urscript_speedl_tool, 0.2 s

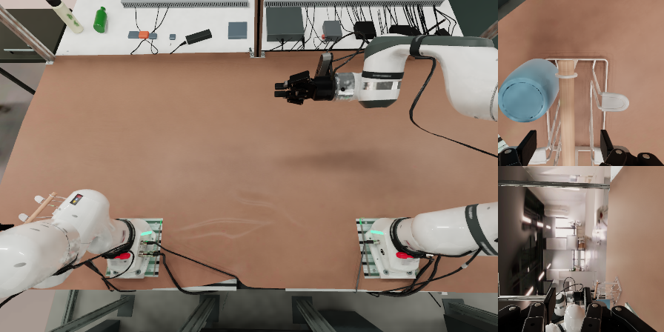R 86 576 457, -100 6 1, 6 100 0, 36. L -823 764 18, 10 99 11, -84 2 54, 73. Camera 937, -2 95 32, 100 2 0

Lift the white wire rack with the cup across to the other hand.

speedl(in_tool([0.000, 0.000, 0.000, 0.00, 0.00, 0.00]), a=5) # right
rq_move(149) # right
speedl(in_tool([-0.002, 0.002, 0.000, -0.02, 0.01, -0.01]), a=5) # left
rq_move(42) # left
